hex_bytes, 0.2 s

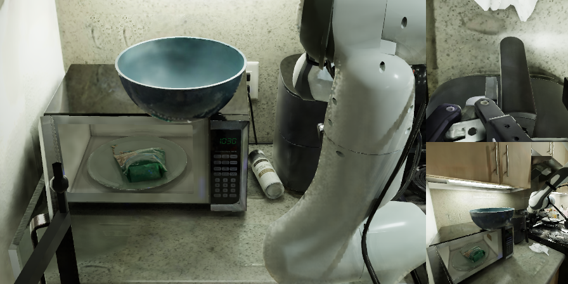R 305 747 1191, -1 99 16, -100 1 -8, 54. Camera 928, 0 51 86, 100 0 0

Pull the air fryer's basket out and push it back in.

7FC8027FB80080080062A
